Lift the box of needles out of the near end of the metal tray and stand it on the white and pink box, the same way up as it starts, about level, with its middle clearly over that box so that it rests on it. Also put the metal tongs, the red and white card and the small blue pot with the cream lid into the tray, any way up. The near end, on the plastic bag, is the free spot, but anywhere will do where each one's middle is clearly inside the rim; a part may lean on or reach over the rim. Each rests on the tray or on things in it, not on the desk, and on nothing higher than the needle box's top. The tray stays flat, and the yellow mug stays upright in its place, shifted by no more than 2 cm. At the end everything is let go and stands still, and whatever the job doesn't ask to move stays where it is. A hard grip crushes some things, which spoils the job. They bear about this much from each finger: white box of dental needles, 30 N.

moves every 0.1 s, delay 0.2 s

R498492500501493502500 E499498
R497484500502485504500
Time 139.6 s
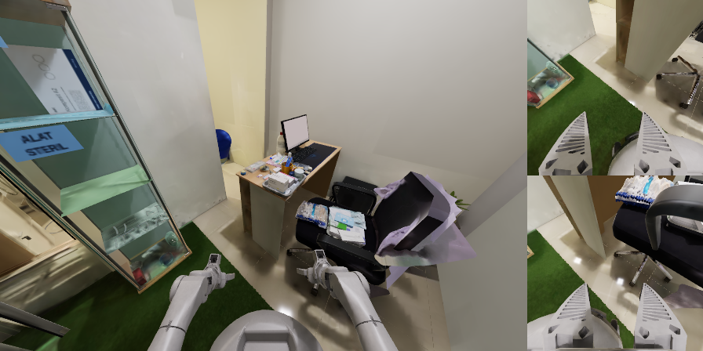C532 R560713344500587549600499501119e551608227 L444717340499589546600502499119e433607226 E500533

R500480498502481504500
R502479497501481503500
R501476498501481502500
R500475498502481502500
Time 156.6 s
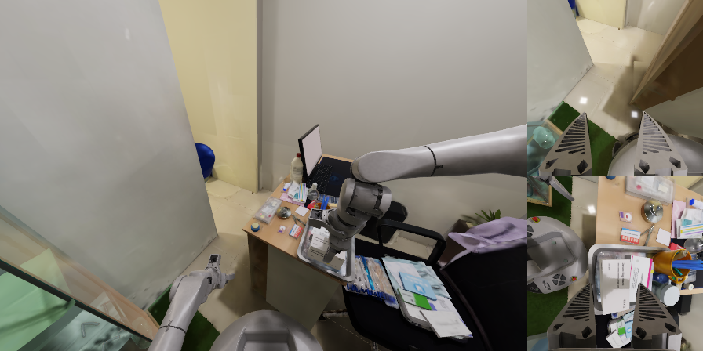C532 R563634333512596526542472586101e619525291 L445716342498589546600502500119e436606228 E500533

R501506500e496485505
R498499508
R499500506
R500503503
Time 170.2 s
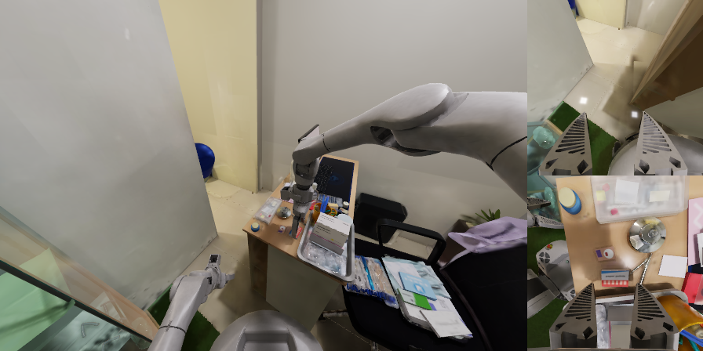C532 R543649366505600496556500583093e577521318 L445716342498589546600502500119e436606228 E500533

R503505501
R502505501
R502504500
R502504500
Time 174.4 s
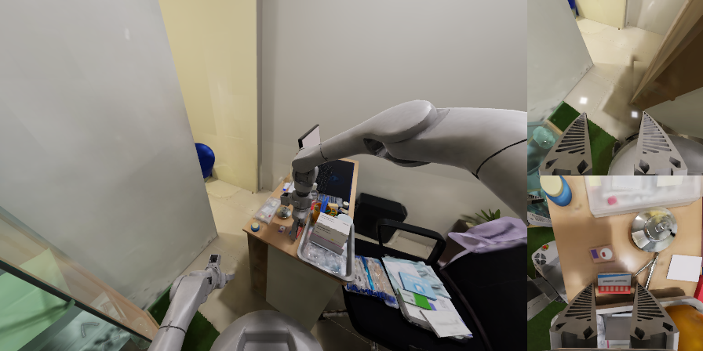C532 R543658366505600496557500582089e576527318 L445716342498589546600502500119e436606228 E500533

R500500500500500500492
R499500500500500500492
R499500499500500500492
R499500499500500500492
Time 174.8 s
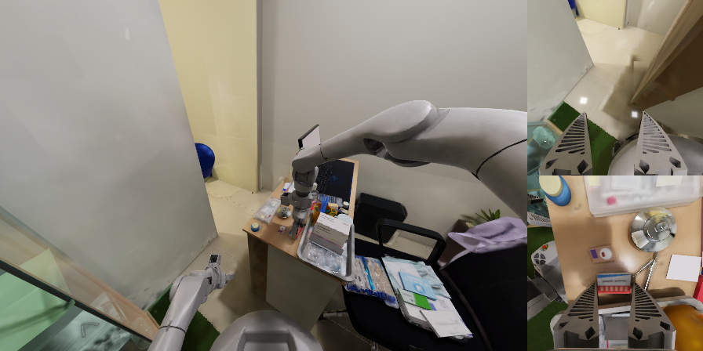C532 R543658366505600496557500582078e576527318 L445716342498589546600502500119e436606228 E500533

R500500499500500500492
R500499500500500500492
R500498500500500500495
R500499500500500500495
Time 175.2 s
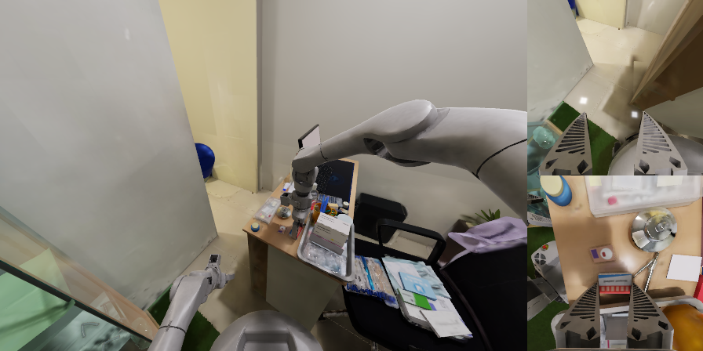C532 R543658365505600496557500582071e576526318 L445716342498589546600502500119e436606228 E500533

R495486500500500500506
R491473500
R494469498500496500500
R500472496500493499500
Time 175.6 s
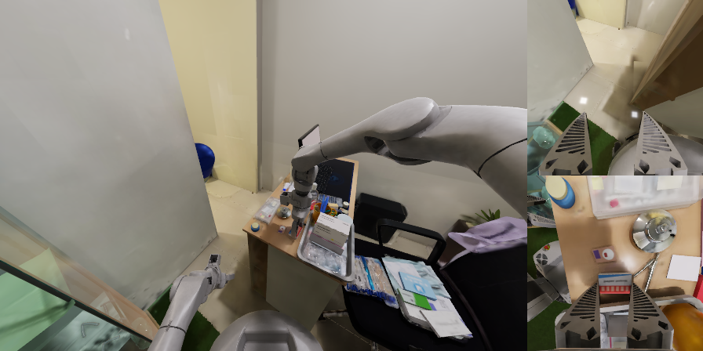C532 R542655365505600496557500582070e576524318 L445716342498589546600502500119e436606228 E500533

R503481492500488499500
R504488490501484500500
R502493491500488501500
R502495491500488500500
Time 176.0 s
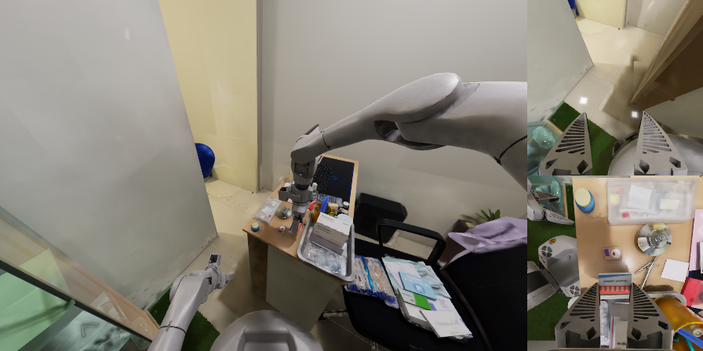C532 R541646362506600497546500589070e577516317 L445716342498589546600502500119e436606228 E500533

R503498489500485500500
R501498489500487500500e511495496
R502498490500487500500e512495496
R504499486500485500500
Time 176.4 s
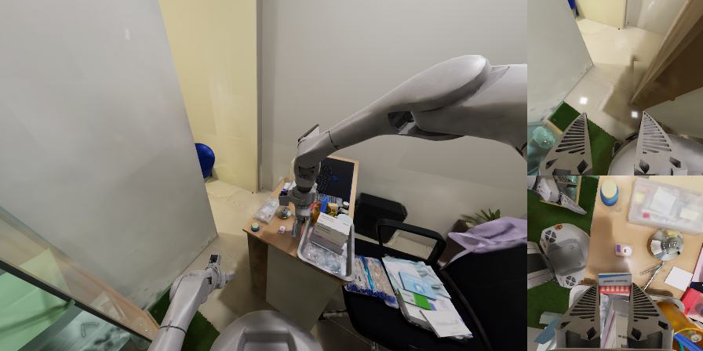C532 R542645358506600498528500596070e581512316 L445716342498589546600502500119e436606228 E500533

R502499488500488500500
R502498490500488500500
R505498489500485500500
R504498490499488501500
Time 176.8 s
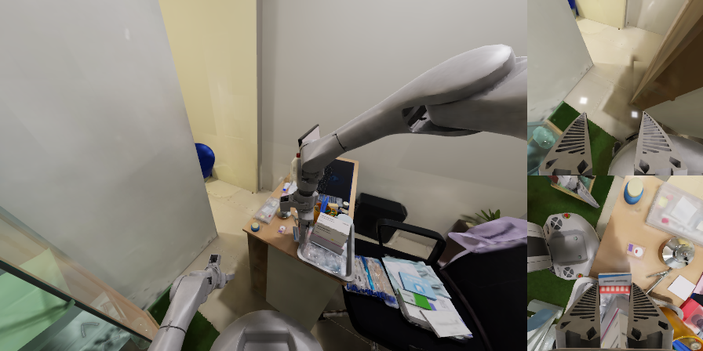C532 R543645354507600500510500599070e584509314 L445716342498589546600502500119e436606228 E500533

R504498490500487501500
R506498489500484500500
R504498490500488500500
R505498492500488500500e510495494
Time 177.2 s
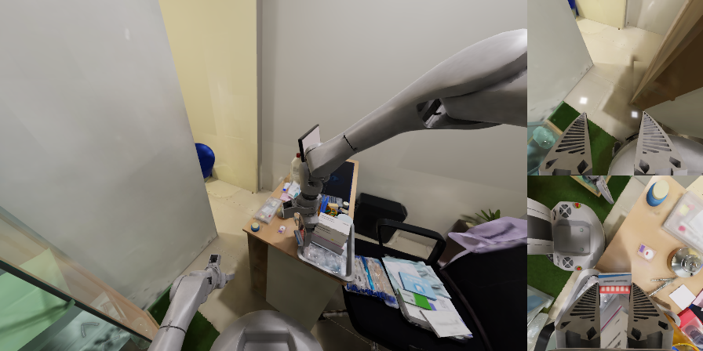C532 R545645349507600501490500600070e587506312 L445716342498589546600502500119e436606228 E500533

R509499491500485500500
R507499490500488500500
R506498491500487500500
R509498492500484500500
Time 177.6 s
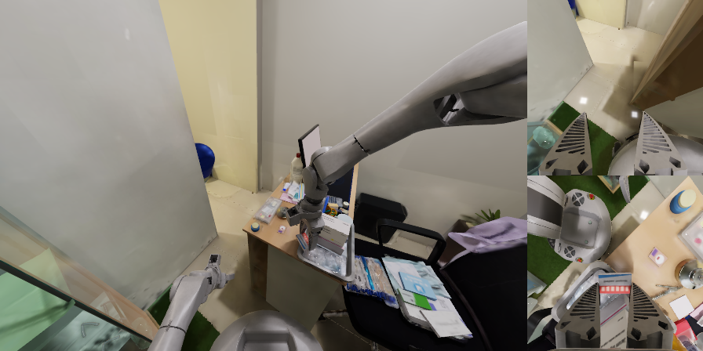C532 R547645346506600502472500596070e591503310 L445716342498589546600502500119e436606228 E500533

R508498493500488500500
R508497494500491500500
R510498493500490500500
R511499492500490500500
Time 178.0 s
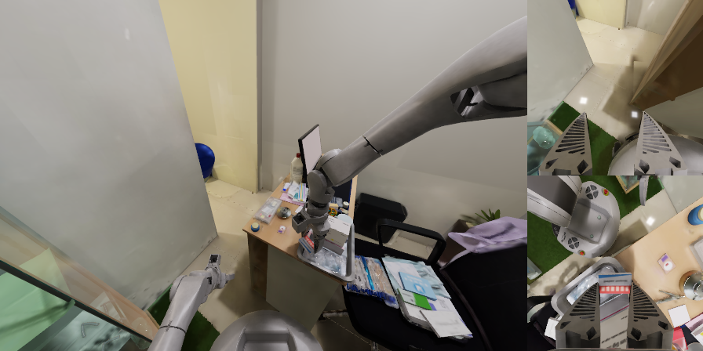C532 R550645342506600503455500589070e593499307 L445716342498589546600502500119e436606228 E500533

R508498495500493500500e511499493
R506499497500497500500e512502494
R507501495
R509502495
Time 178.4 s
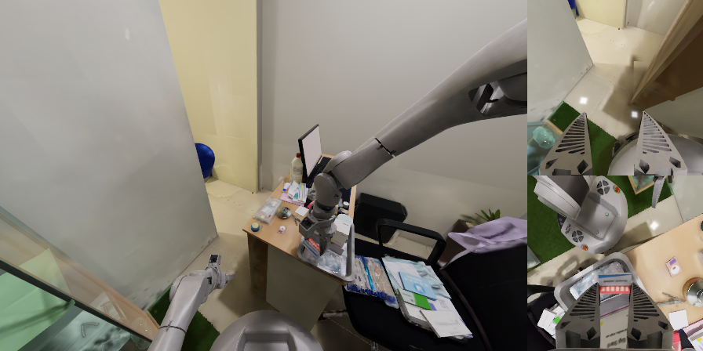C532 R554645340506600504445500584070e597498305 L445716342498589546600502500119e436606228 E500533

R510502496
R508500498
R507500498e511504494
R506500499e512506494
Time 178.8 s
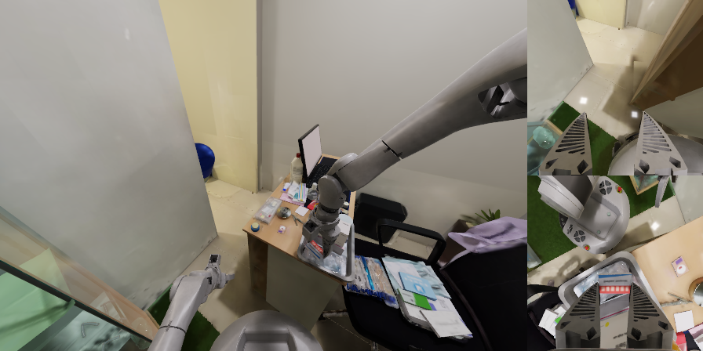C532 R557646337506600503445501584070e599498303 L445716342498589546600502500119e436606228 E500533

R505501498
R503502498
R503504499
R503505500
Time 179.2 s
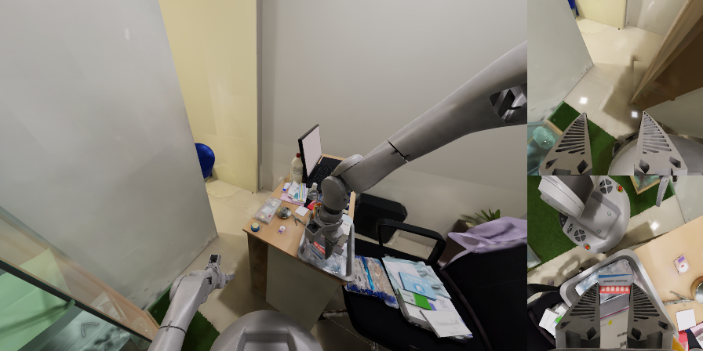C532 R558646337505600503445500584070e602500302 L445716342498589546600502500119e436606228 E500533

R503504501
R503504501e507508498
R504504502e508509498
R503504499
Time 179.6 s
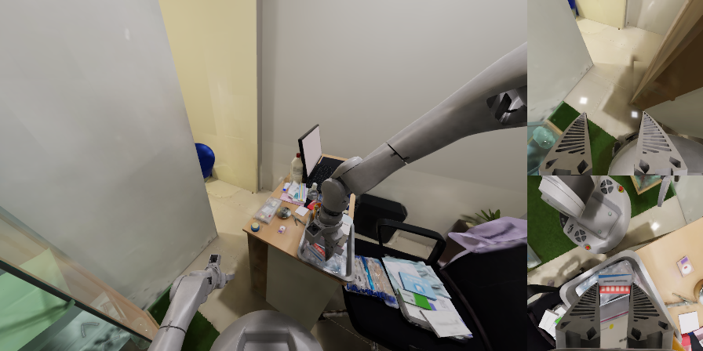C532 R558648336505600503445500584070e603501302 L445716342498589546600502500119e436606228 E500533

R502503499
R502502501
R501502502
R501502502
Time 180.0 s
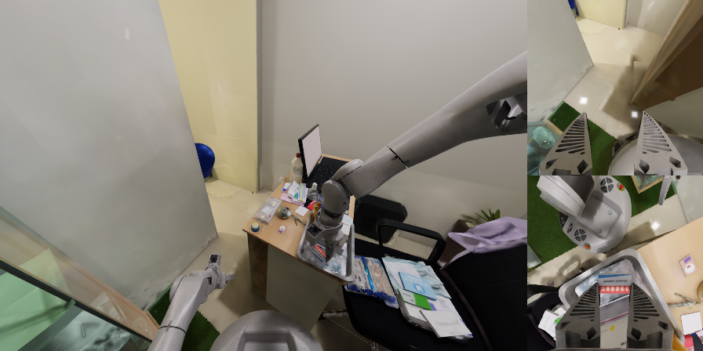C532 R559649336506600503445500584070e604503302 L445716342498589546600502500119e436606228 E500533

R501502502e505507498
R502502503e506507498
R503503499
R502503500
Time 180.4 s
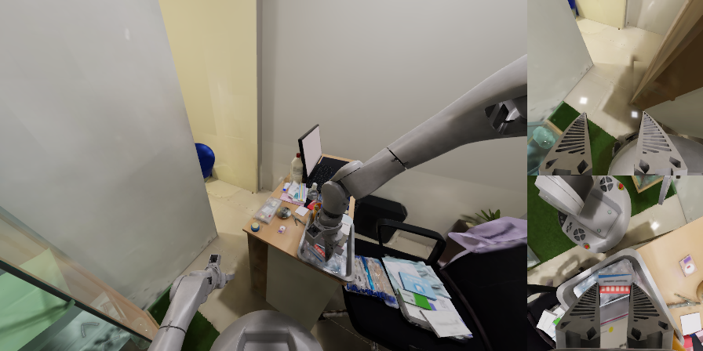C532 R559650337506600504445500584070e605505302 L445716342498589546600502500119e436606228 E500533

R502503501
R502502502
R502500503
R501499503
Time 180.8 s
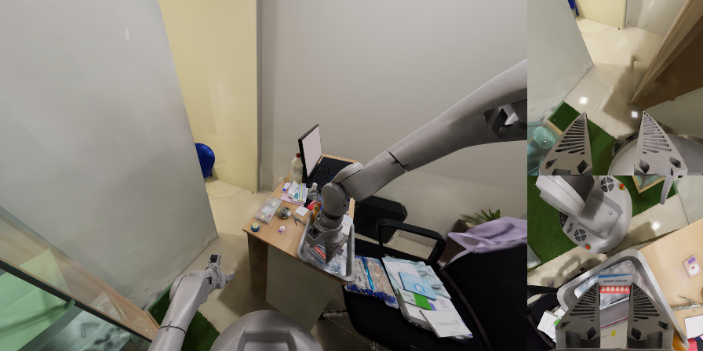C532 R559651335506600503445501584070e605506302 L445716342498589546600502500119e436606228 E500533

R501499503
R501500502
hold
hold
hold
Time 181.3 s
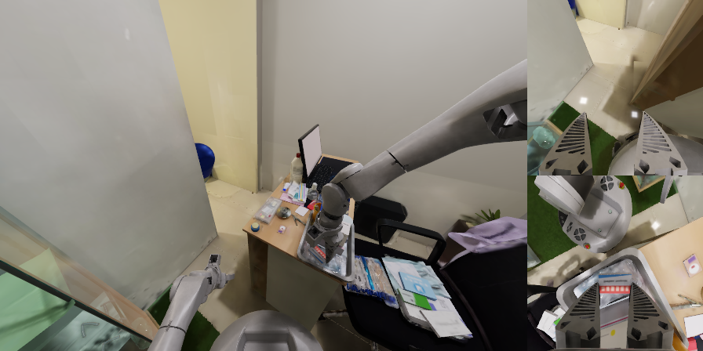C532 R560651336506600503445500584070e605506302 L445716342498589546600502500119e436606228 E500533

hold
R500500500500500500514
R500500500500500500514
R500500500500500500510
hold
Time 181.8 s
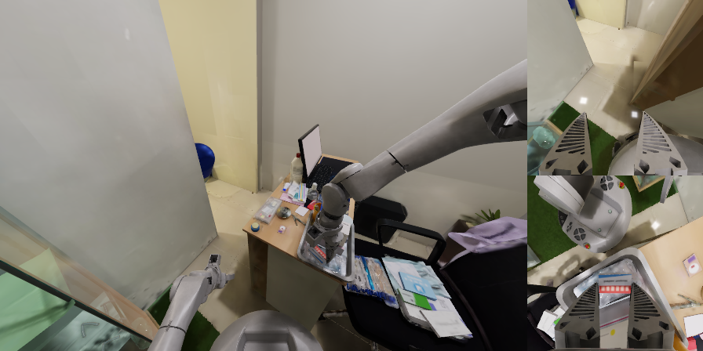C532 R560651336506600503445500584078e605506302 L445716342498589546600502500119e436606228 E500533

hold
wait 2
R498491501
R496482502
R491484504
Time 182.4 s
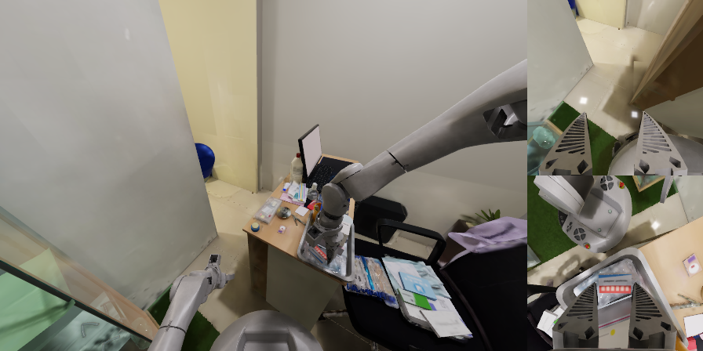C532 R560651336506600504445500584082e605506302 L445716342498589546600502500119e436606228 E500533

R488492505
R489496505
R489498503
R493499501
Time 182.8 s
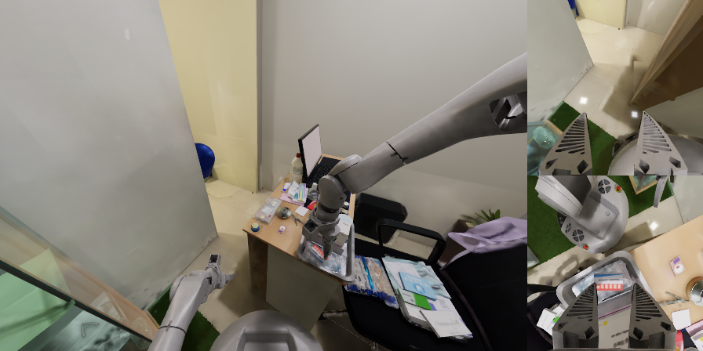C532 R556646339505600504445499584082e604504302 L445716342498589546600502500119e436606228 E500533

R493501501e498506503
R490501503e497508505
R489503504499501501500
R490503504
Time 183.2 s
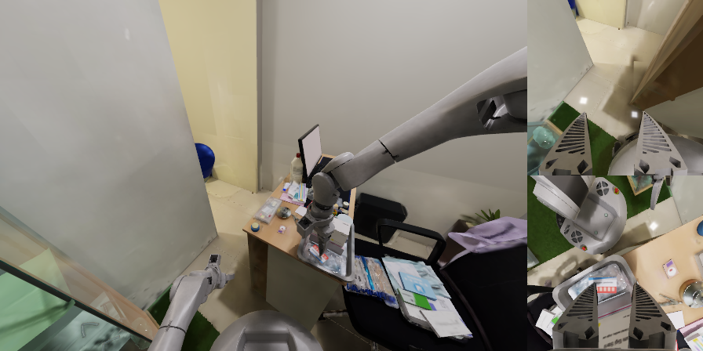C532 R551645341505600504445499584082e602505304 L445716342498589546600502500119e436606228 E500533

R488502503
R487502503
R488502503
R490502502
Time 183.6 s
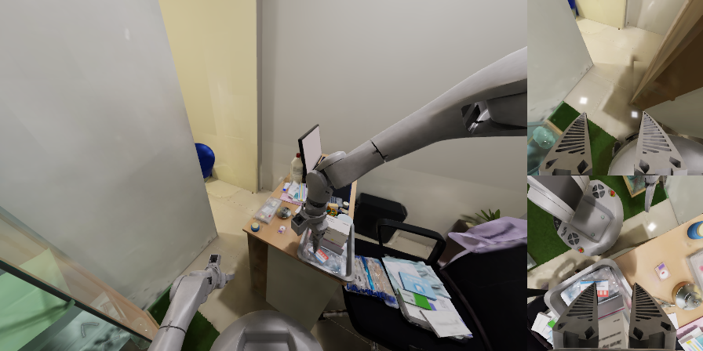C532 R546645344504600504446499584082e599507306 L445716342498589546600502500119e436606228 E500533

R490502502499501501500
R489502503498502502500
R487502503498502502500
R486502503498502502500
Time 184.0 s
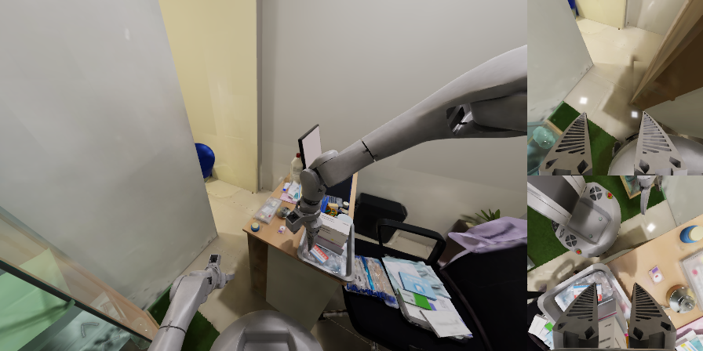C532 R542645347504600504446498584082e596509309 L445716342498589546600502500119e436606228 E500533

R486502502498502502500
R486502502498502502500
R485502502498501502500
R487502502498501502500
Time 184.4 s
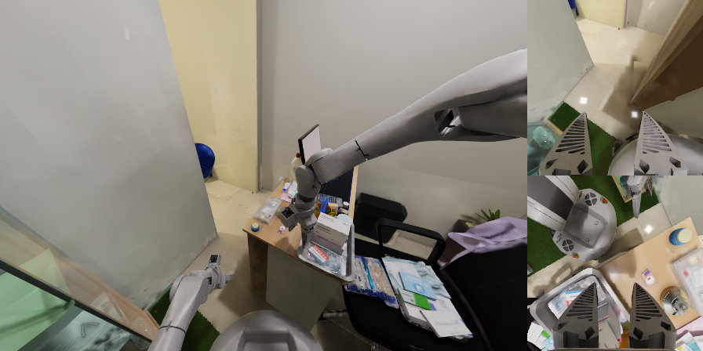C532 R537645350501600503449498586082e594511310 L445716342498589546600502500119e436606228 E500533

R487502502498501502500
R486502502498502503500
R485502502498502503500
R486502502498501502500
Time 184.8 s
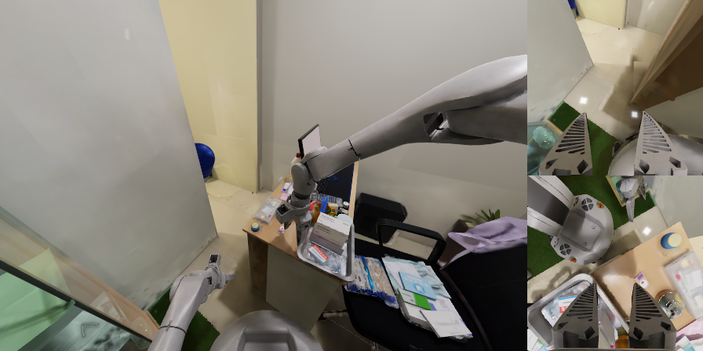C532 R532645352498600502451497587082e592513312 L445716342498589546600502500119e436606228 E500533

R486502502499501502500
R485502502499502502500e496511503
R485502504498502503500e496512503
R490503503498502502500
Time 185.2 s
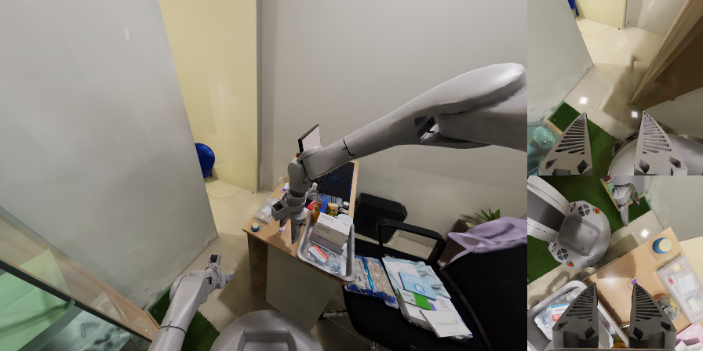C532 R526645355495600502453496588082e590516313 L445716342498589546600502500119e436606228 E500533

R488502503
R486502502498501502500
R486502502498502503500
R485502502498502503500
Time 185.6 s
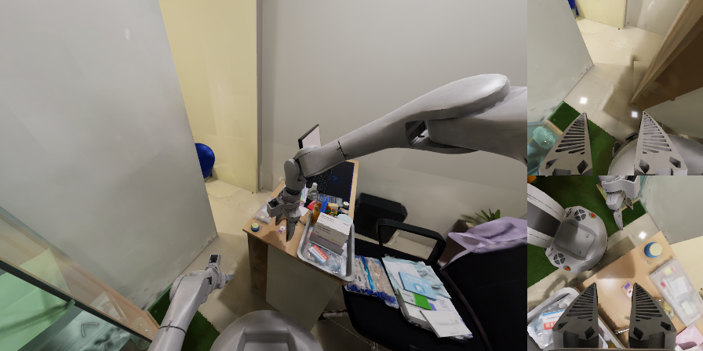C532 R521645358492600501456495589082e588519314 L445716342498589546600502500119e436606228 E500533

R485502503498501502500
R485502503498501502500
R484502502498501503500
R486502501499501503500
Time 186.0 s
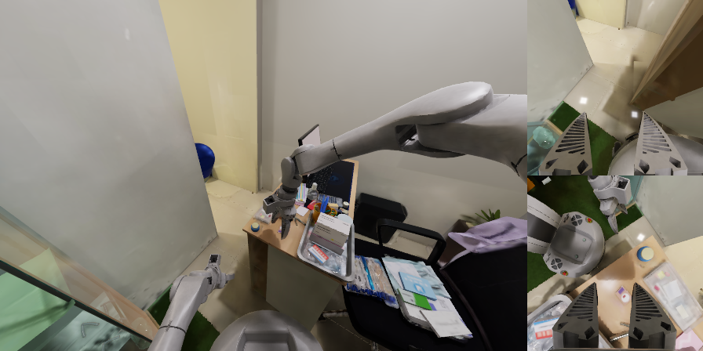C532 R516645360489599500458495591082e585521315 L445716342498589546600502500119e436606228 E500533

R486502501499502502500
R485502503498502502500
R486502505498502502500e493513502
R485502503498501503500
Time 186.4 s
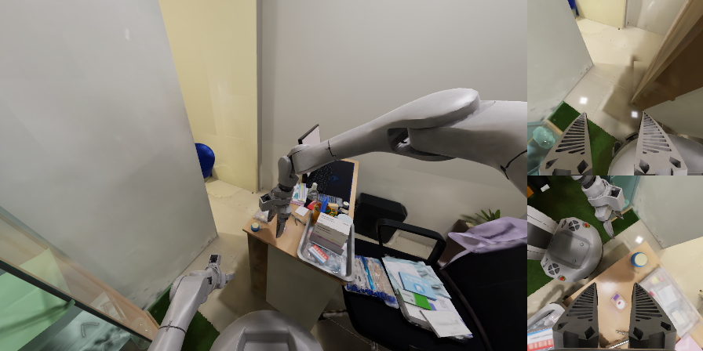C532 R511646363486599500461494592082e583524316 L445716342498589546600502500119e436606228 E500533

R487504503499501502500
R486503503499501502500
R485501503498501502500
R486501502498502502500
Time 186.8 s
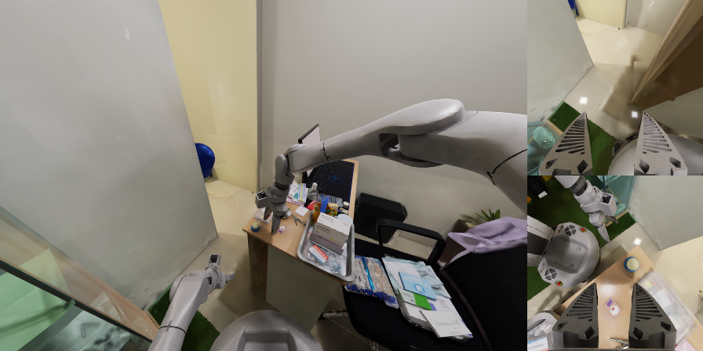C532 R506646366483598500463494593082e580528317 L445716342498589546600502500119e436606228 E500533

R486502501
R488502501
R489502501499500501500
R490502500
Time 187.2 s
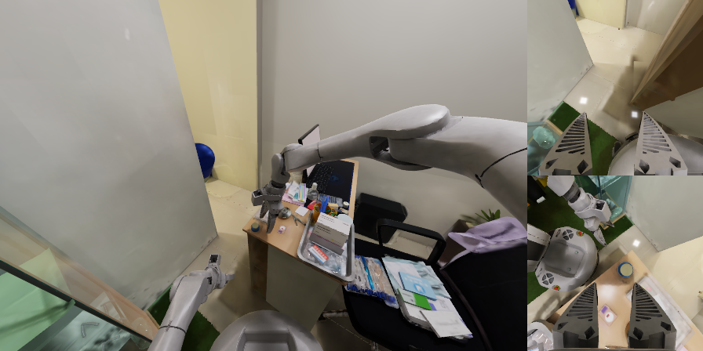C532 R501646368481598499465494594082e577530318 L445716342498589546600502500119e436606228 E500533

R490501499498500502500
R490501499
R491501500
R491501499
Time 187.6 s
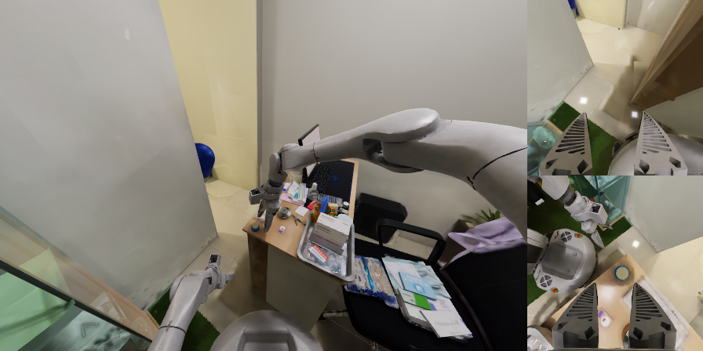C532 R498646370480598499466494594082e574532318 L445716342498589546600502500119e436606228 E500533

R492501498
R493501498499500501500
R493501498
R493501498
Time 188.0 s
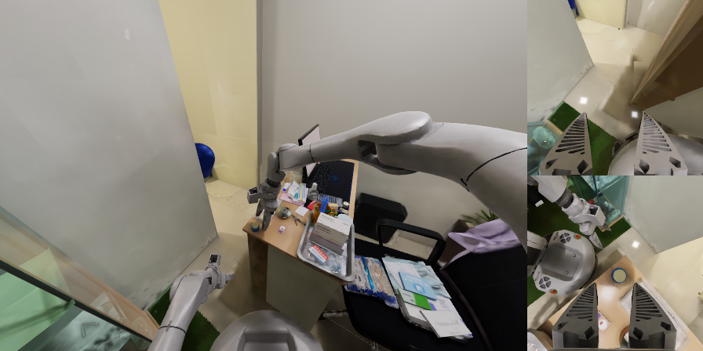C532 R496646371479598499466494594082e572533319 L445716342498589546600502500119e436606228 E500533

R493501497
R494500497
R495501497
R495502497
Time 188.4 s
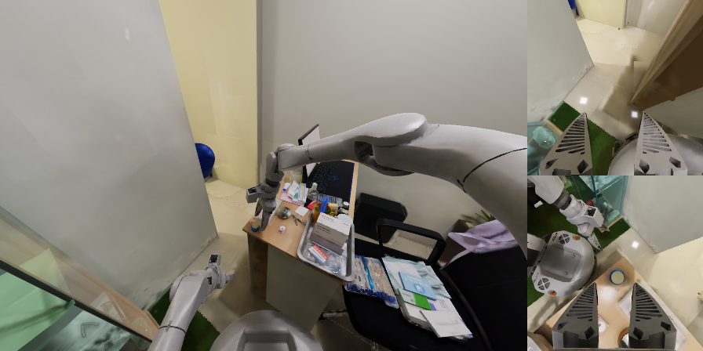C532 R495646372479598499467494594082e570534319 L445716342498589546600502500119e436606228 E500533

R495502497
R495502497
R495502497
R495502497
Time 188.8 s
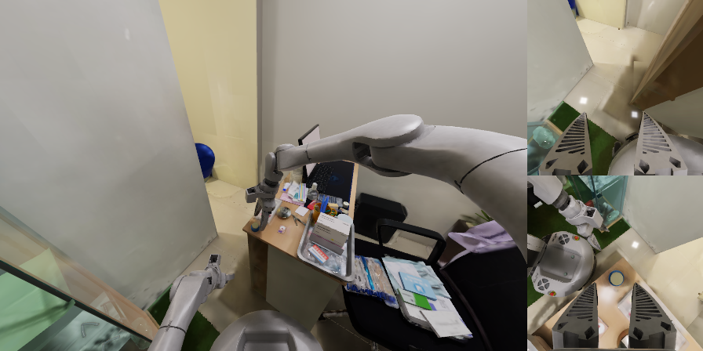C532 R494647372479598499467494594082e569534319 L445716342498589546600502500119e436606228 E500533

R495502498
R495502498
R495502498
R496502498
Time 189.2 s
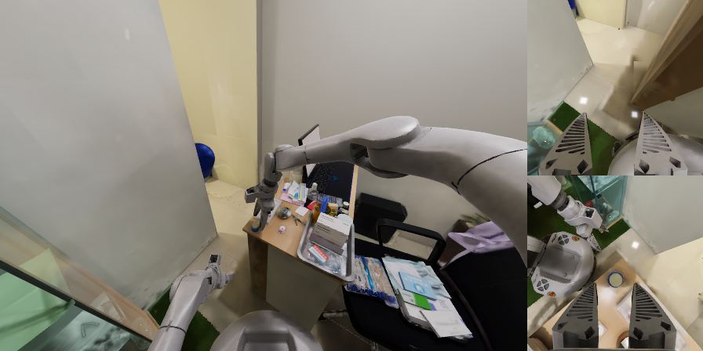C532 R493647372479598499467494594082e568535319 L445716342498589546600502500119e436606228 E500533

R496501497
R497501497
R498501497
R498501497
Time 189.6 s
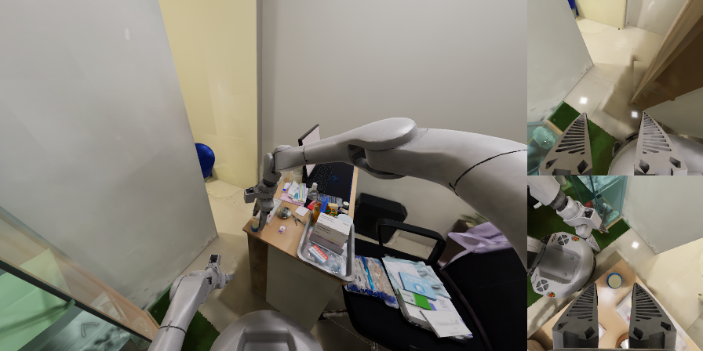C532 R492648373479598499467494594082e567536319 L445716342498589546600502500119e436606228 E500533

R498500497
R498500498
hold
hold
hold
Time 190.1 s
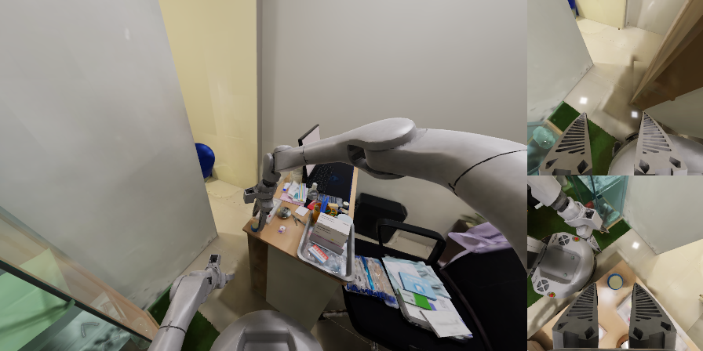C532 R491648372478598498466494594082e567536319 L445716342498589546600502500119e436606228 E500533

hold
R499503500500501500495
R499506500500501500495
R499508500500500500492
R499507501500500500492
R499506501500500500492
R499506501
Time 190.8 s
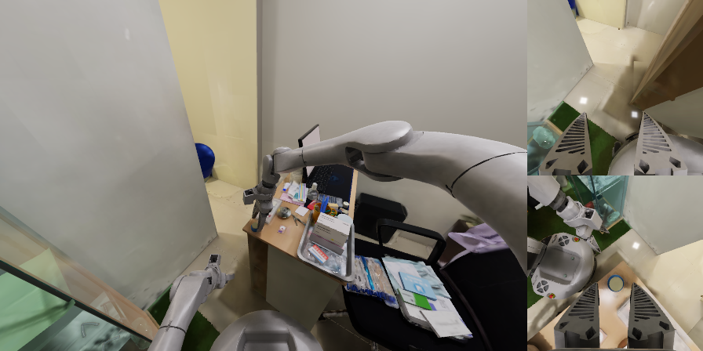C532 R491650372478598498467495594073e566537319 L445716342498589546600502500119e436606228 E500533

R500505500
R500505500
R500505500
R500505501
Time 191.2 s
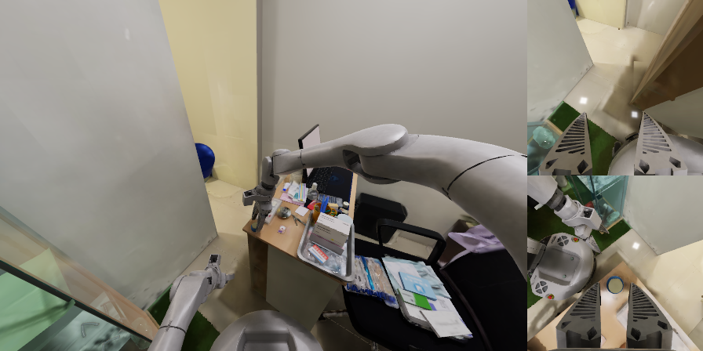C532 R490651372478598498467495594067e565539318 L445716342498589546600502500119e436606228 E500533

R501504501
R501504501
R501504501
R501504501
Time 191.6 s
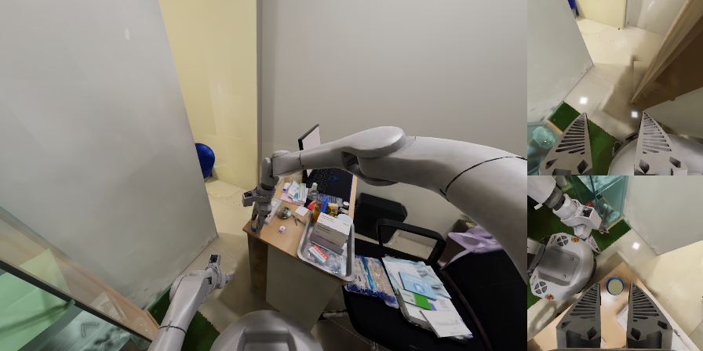C532 R490653372478598497467495594067e565540318 L445716342498589546600502500119e436606228 E500533

R501504501
R501504501
R501505501
R501505501
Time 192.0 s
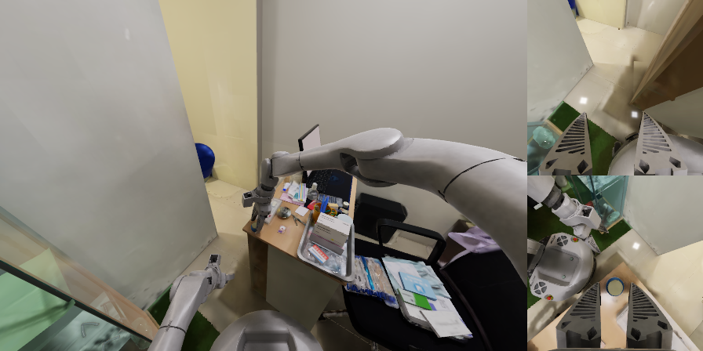C532 R489654372478597497467495594067e564541318 L445716342498589546600502500119e436606228 E500533

R501504501
R501504501
R501504501
R501503501
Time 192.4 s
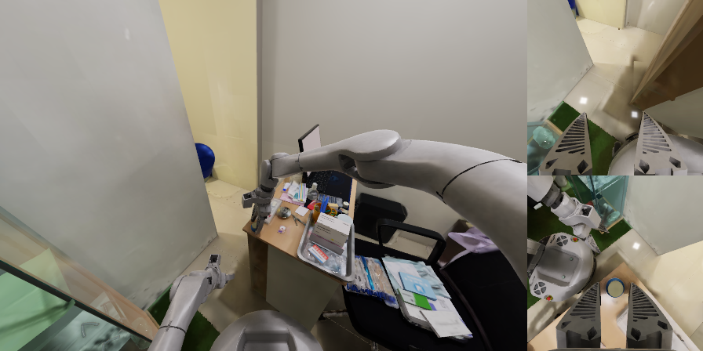C532 R489655372478597497467495594067e564542318 L445716342498589546600502500119e436606228 E500533

R501502502
R502501502
R502501501
hold
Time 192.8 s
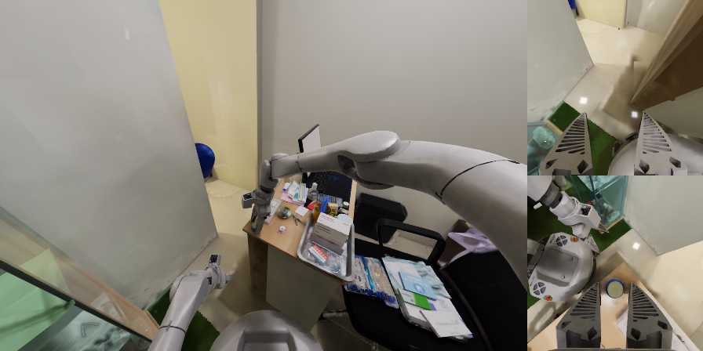C532 R489655372478598497467495594067e563542318 L445716342498589546600502500119e436606228 E500533

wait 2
R501500500500500500495
R501500501500500500495
R500500501500500500494
R500500500500500500494
R500500499500500500494
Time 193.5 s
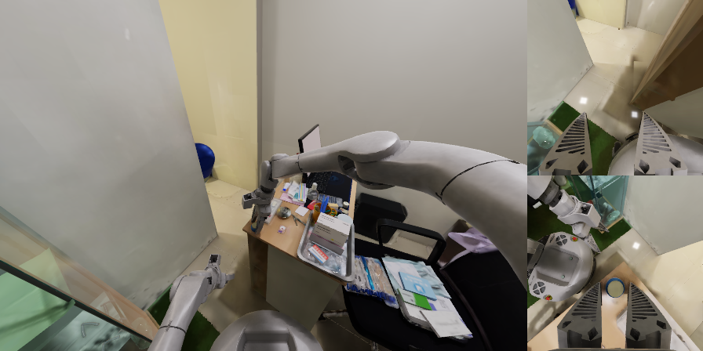C532 R489656372478598498467495594061e563542318 L445716342498589546600502500119e436606228 E500533

R500500499500500500494
R500500501500501500494
R500500501500501500494
R500500501500500500494
